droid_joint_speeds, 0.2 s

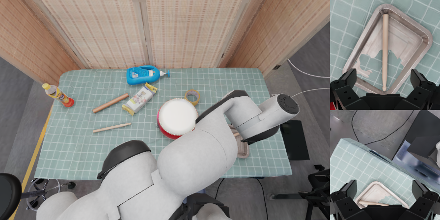R joints -33 -43 -20 -154 -13 110 56, 189 -510 308, -1 5 -100, -59 80 4, 85. L joints -54 42 -3 -78 3 120 -38, 407 -361 154, 0 1 -100, -91 -42 0, 85. Camera 197 -22 876, 39 4 -92, 7 -100 -1

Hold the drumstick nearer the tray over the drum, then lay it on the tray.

[0.00, 0.00, 0.00, 0.00, 0.00, 0.00, 0.00, 0.00, 0.00, -0.01, 0.00, -0.02, 0.00, 0.01, 0.00, 0.00]
